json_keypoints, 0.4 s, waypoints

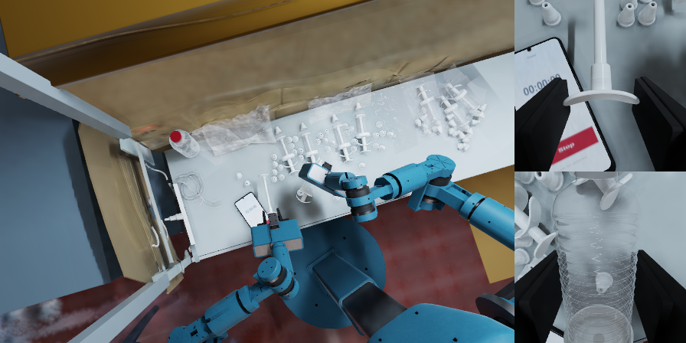R 451 -90 76, 17 10 -98, -86 -47 -20, 38. L 436 85 77, 52 -25 -82, -42 -91 1, 39. Camera 495 94 1154, 7 -5 -100, -57 -82 0
{"right": {"points": [430.3, -101.9, 193.2, 476.2, -76.7, 81.4, 425.9, -103.9, 69.8]}, "left": {"points": [373.2, 114.8, 175.2, 423.7, 58.6, 77.5, 448.3, 112.1, 77.1]}}

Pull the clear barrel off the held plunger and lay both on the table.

{"right": {"points": [410.8, -92.5, 180.6, 449.1, -73.0, 66.0, 406.5, -94.3, 58.3]}, "left": {"points": [387.2, 109.3, 163.8, 440.6, 58.7, 66.1, 460.5, 101.9, 66.1]}}
